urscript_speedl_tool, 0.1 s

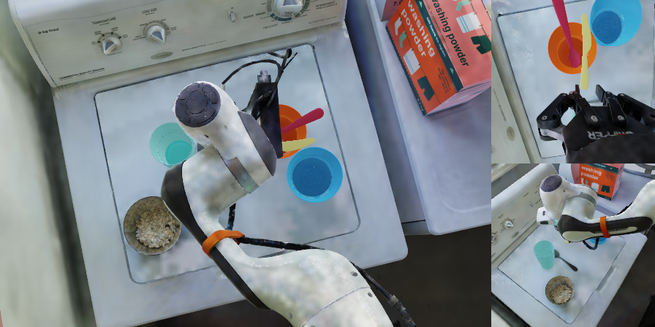R -17 1063 193, 16 99 1, 6 0 -100, 42. Camera 1155, 0 99 14, 100 0 0

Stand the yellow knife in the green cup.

speedl(in_tool([-0.004, 0.000, 0.045, 0.00, 0.00, 0.00]), a=5)
rq_move(134)
